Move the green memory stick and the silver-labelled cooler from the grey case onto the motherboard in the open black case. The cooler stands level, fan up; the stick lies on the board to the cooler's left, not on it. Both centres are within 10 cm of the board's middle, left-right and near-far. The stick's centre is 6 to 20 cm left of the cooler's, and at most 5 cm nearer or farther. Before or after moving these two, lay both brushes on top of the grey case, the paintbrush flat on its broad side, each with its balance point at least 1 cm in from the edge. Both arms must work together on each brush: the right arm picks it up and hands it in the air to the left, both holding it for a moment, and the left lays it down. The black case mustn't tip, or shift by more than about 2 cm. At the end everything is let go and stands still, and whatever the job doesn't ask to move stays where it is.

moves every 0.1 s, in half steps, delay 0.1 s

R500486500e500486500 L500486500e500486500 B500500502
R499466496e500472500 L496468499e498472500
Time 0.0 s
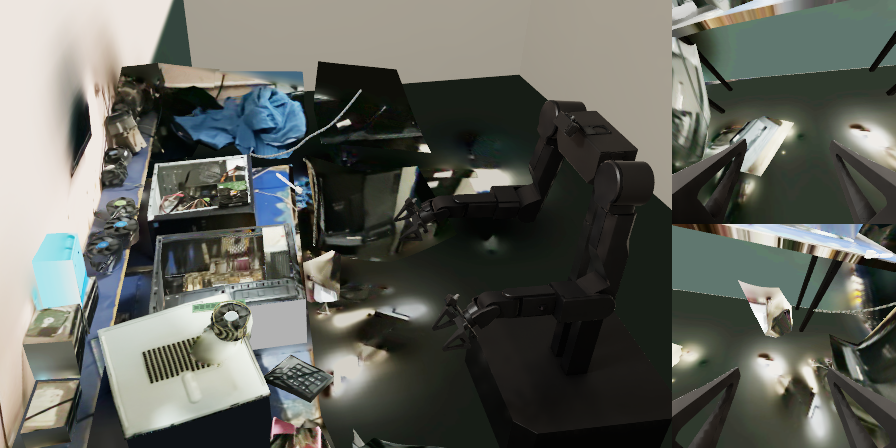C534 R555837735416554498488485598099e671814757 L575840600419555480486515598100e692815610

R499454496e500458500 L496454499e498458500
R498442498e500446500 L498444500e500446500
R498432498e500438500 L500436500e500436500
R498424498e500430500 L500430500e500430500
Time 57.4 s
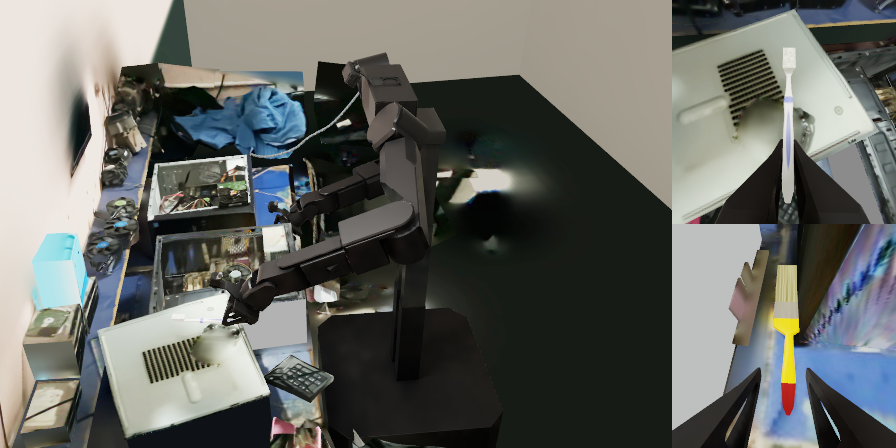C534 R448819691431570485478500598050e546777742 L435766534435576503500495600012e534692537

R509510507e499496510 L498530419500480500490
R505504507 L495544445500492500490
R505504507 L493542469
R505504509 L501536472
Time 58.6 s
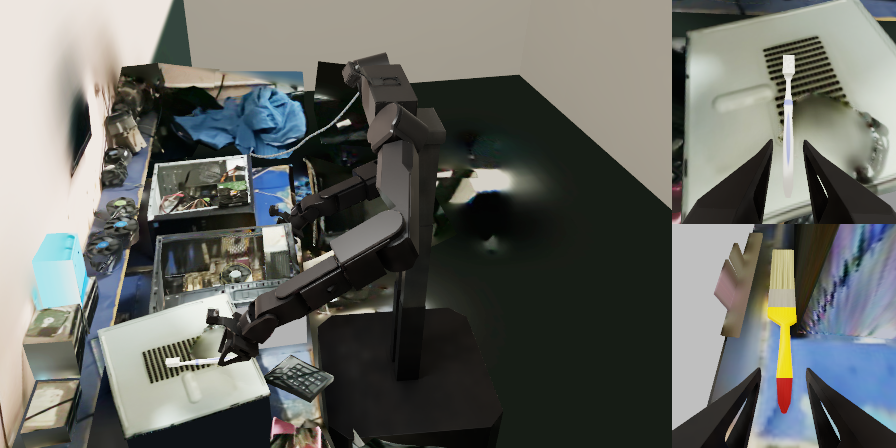C534 R449822693432572486479500598050e545776742 L435775518435576495488496599036e529698538

L502502496
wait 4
R502504500
R502510502
R504514502
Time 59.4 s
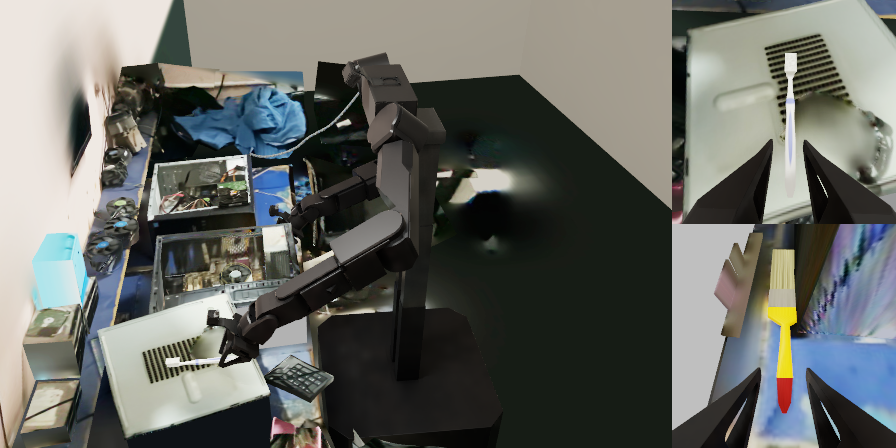C534 R449822693432572486479500598051e545776742 L435776517435576495488496599036e529698538

R506518505
R506522505
R505522507502500500500
R503522506
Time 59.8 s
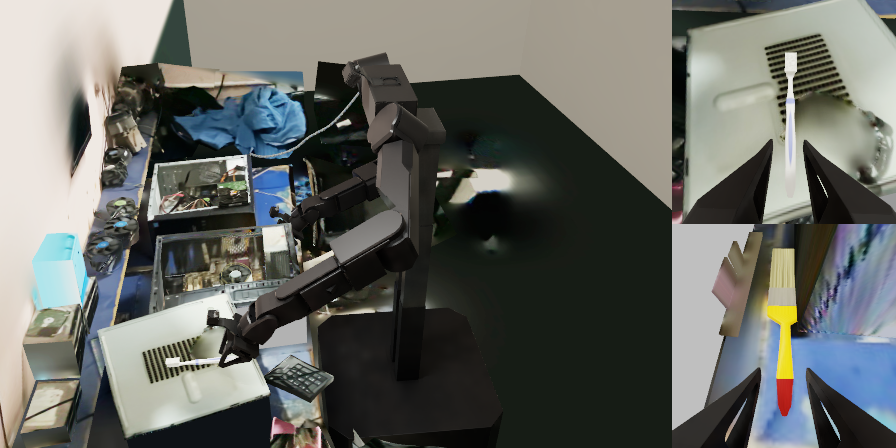C534 R449823693431571485479500598051e545776743 L435776517435576495488496599036e529698538

R506522505
R504520504
R504518504
R502518504
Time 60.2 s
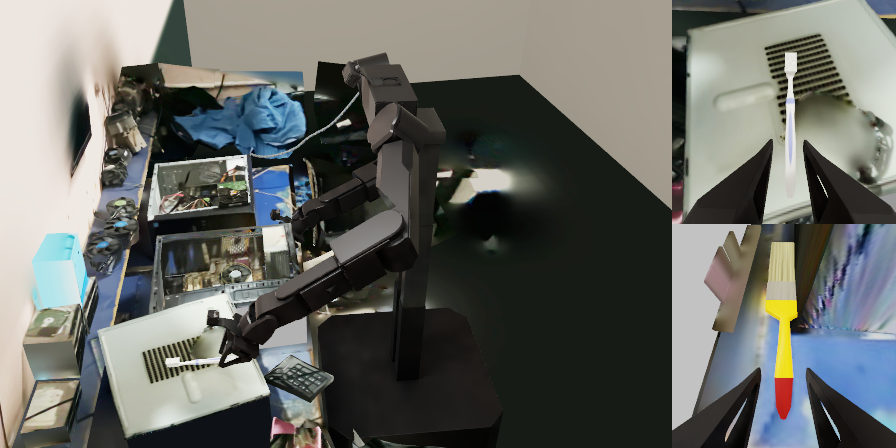C534 R450826693431571486479499598051e545776743 L435776517435576495488496599036e529698538

R500518502
R500518502
R502520502
R504526502
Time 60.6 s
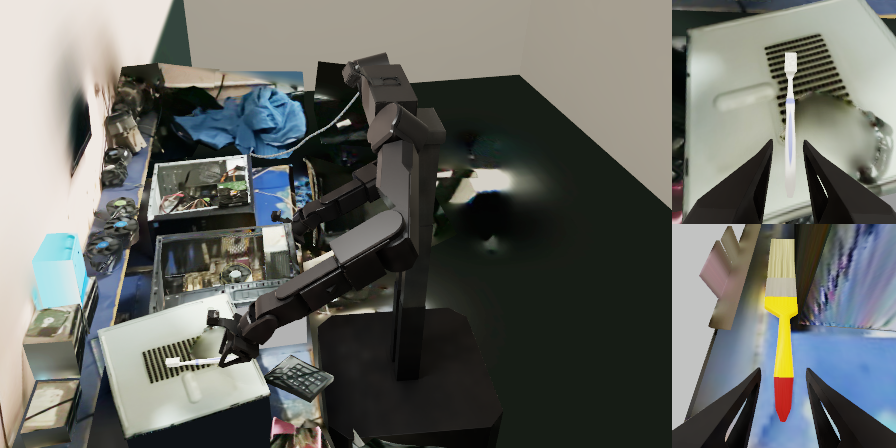C534 R450828693430570486479499598051e545776743 L435776517435576495488496599036e529698538

R500500500500500500500
R500500500
hold
R496500502
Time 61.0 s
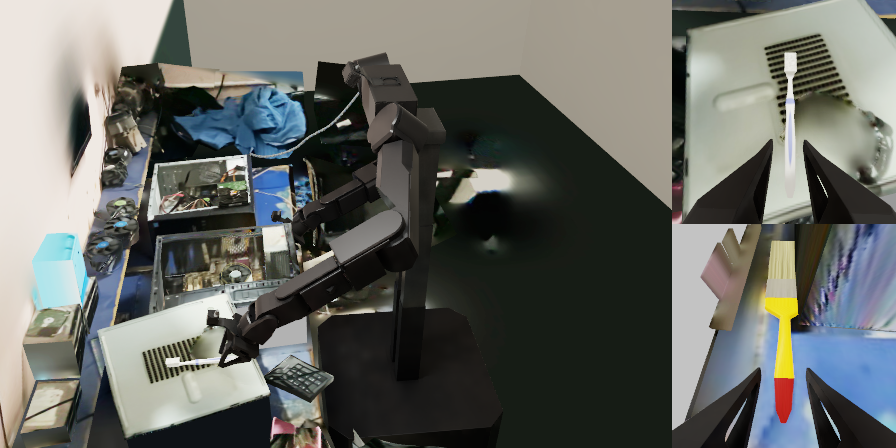C534 R450828693430569485479500598051e545776743 L435776517435576495488496599036e529698538

hold
R498500502500500500460
R500500500500500500460
R500500500500500500463
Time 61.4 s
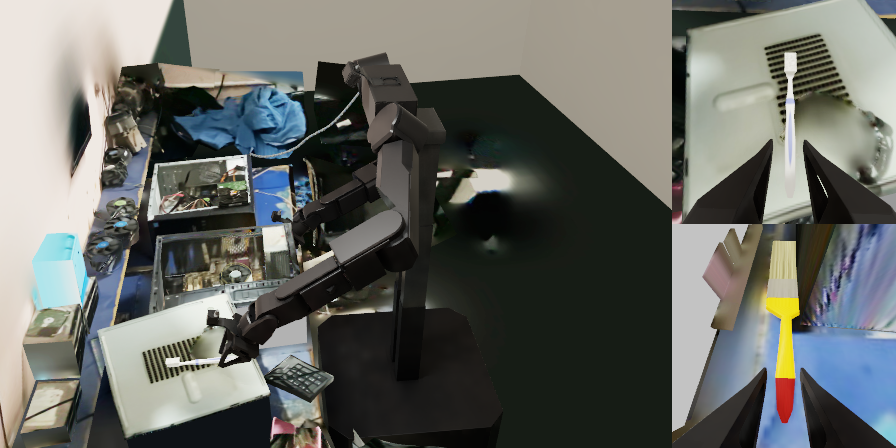C534 R450828693430569485479500598031e545776743 L435776517435576495488496599036e529698538

R500500500500500500476
R500500500500500500476
R500500500500500500476
R503500488500502498490
R506498479
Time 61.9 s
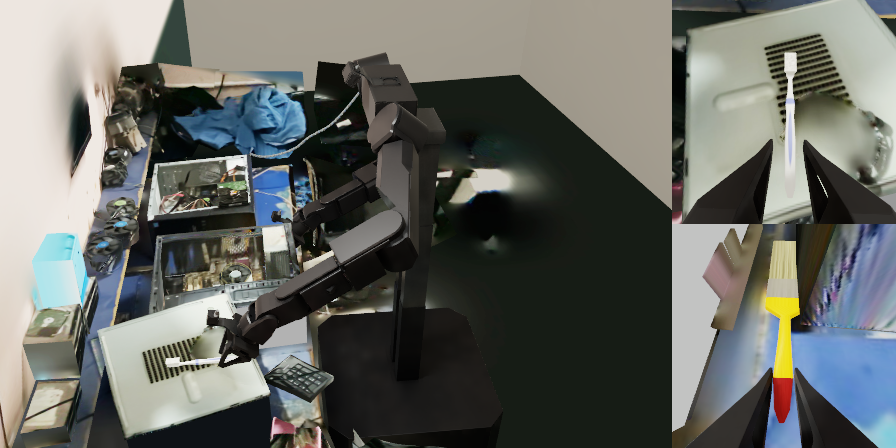C534 R450828693430569485479500598024e545776742 L435776517435576495488496599036e529698538

R507498469500504496490
R507496467501504494490
R507498473
R502496482
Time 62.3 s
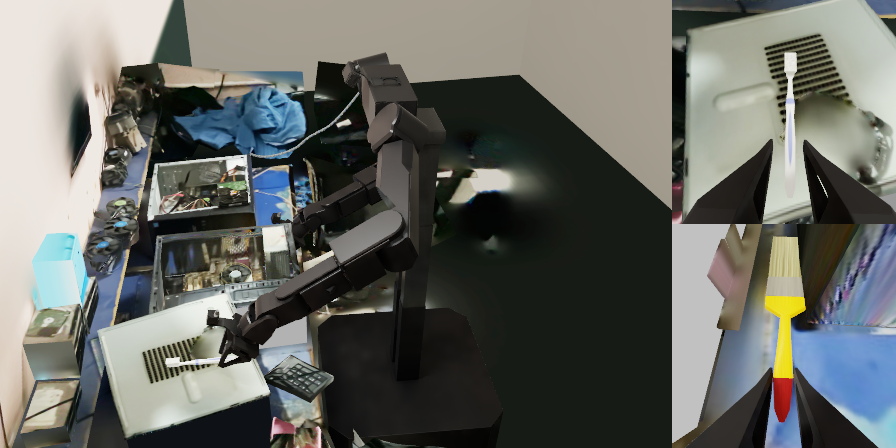C534 R451827690431571488482499598024e546777739 L435776517435576495488496599036e529698538

R499496492
R499496492
R497496492
R499496492
R499496494
R497496494
R496496496
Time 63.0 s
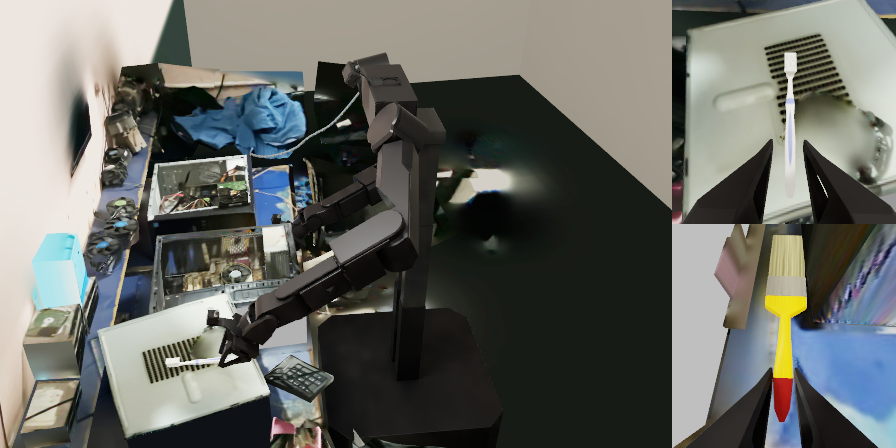C534 R451828689431572487481499598024e546777738 L435776517435576495488496599036e529698538

R496496498
R498496500
R498496500
hold
hold
R498496500
R498496500
R498496500
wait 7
R502486496 L506466503
R503474492500496500490 L514434503
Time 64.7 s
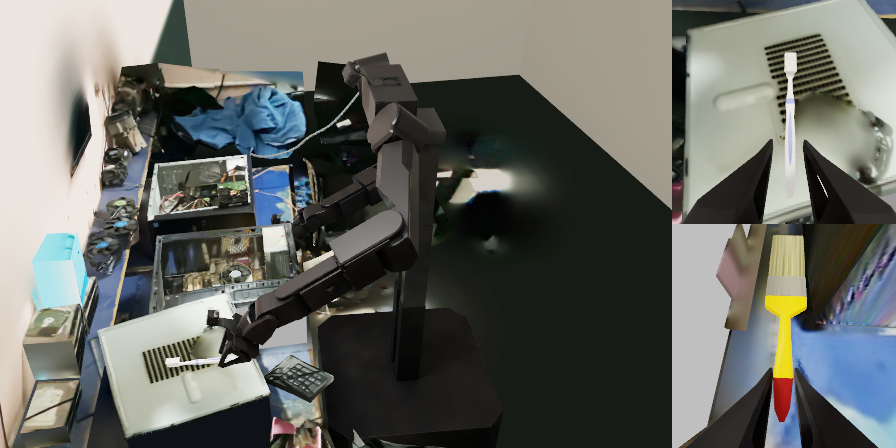C534 R451827688432572487481499598024e545777738 L435776517436576494487497599036e530697538

R507440493 L511418535502512504500
R506410501 L504422563499524506500
R506374503495500506490 L491446608501540506509
R512360505e504494522 L485462629501550506509
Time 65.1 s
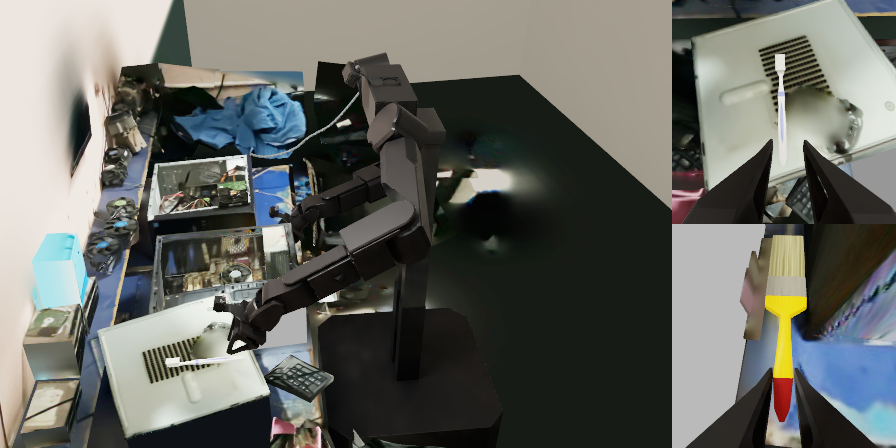C534 R450815686433573487479499598024e545777738 L440768523437578500496498600038e535691537

R515352508e496496520 L484470637503550506511
R511350507499496506490 L487472631501548506507
R502348504497498506490 L487474633501550506509
R490340501495498510490 L486474639503552506506
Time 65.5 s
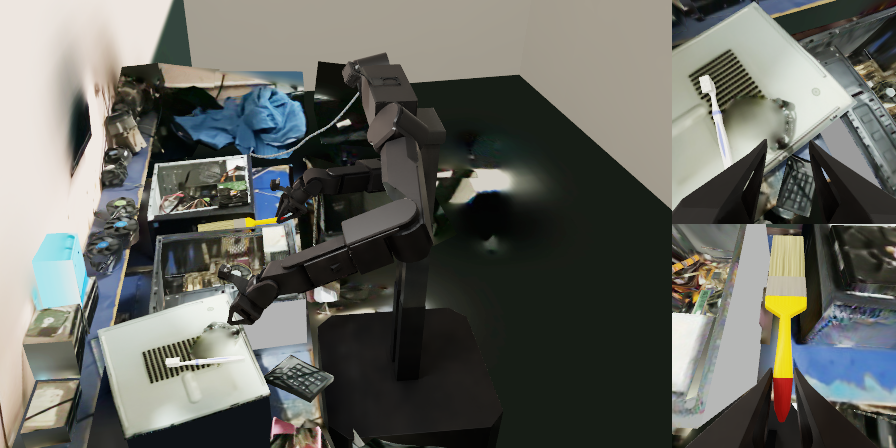C534 R454791687435575487479499598024e543777739 L439766546440578520530498595051e535690537

R477378492493480511490 L486474639503550506509
R476422483493460509490 L486472635501550506507
R475472506504452504490 L489472634501550506510e469540507
R474488516506450505490 L487470633503548506506e461546510
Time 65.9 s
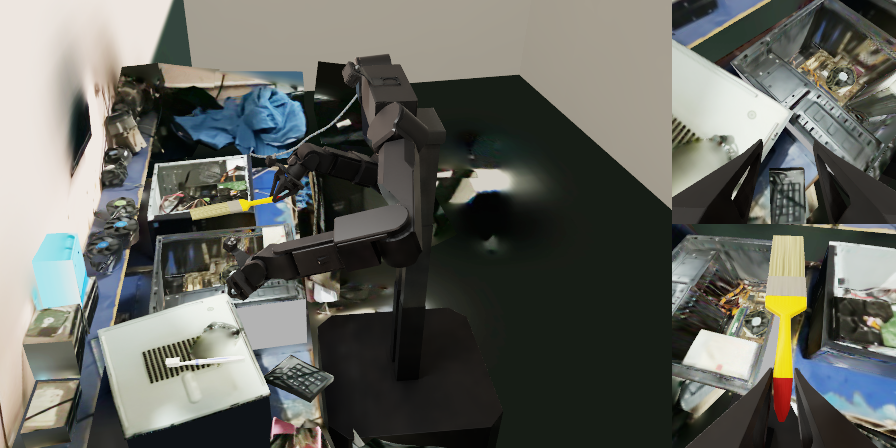C534 R451771681438572469458504591024e530777742 L439765571452578539561498579062e530695537

R470490515505452507490 L489472634505548507509
R465496511506452505490 L495480630502550504506
R463506510506450503490 L489472630501550506510
R458508514508452503490 L491472630501550506507
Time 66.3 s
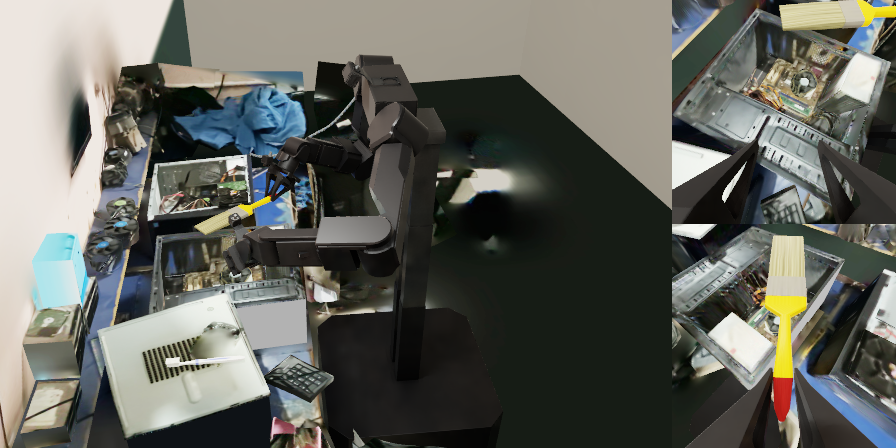C534 R449769678455570445425503566024e514771760 L439764595467577554584497555072e520704540

R458510516508454501490 L493478630501548506509
R459510508506452501490 L495478628501548506506
R461514508506450501490e410432539 L495478628501550506509
R463516508506450497490 L492478624502548504506
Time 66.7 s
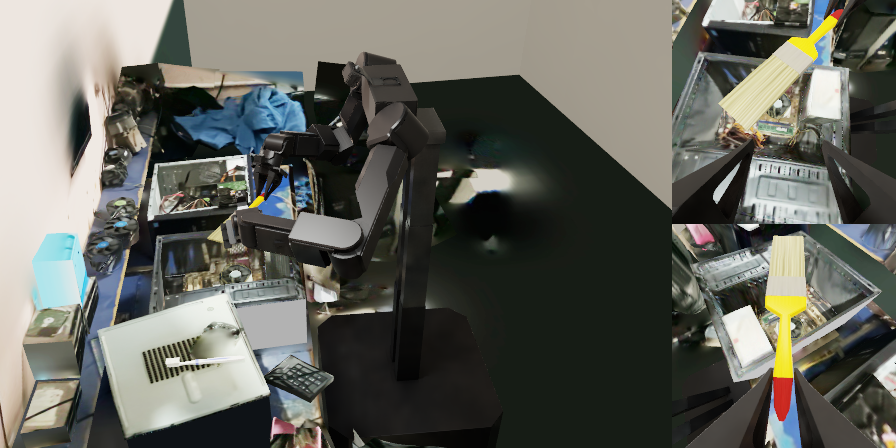C534 R443768677477569432405500532024e496760770 L439762621487577563597498522083e505711547

R459518512508452499490 L488482601502528504500
R457514506506454499490 L484486577502506502500e456524538
R469514509507478495490 L494488536e484514517
R477512512504500496490 L498482516
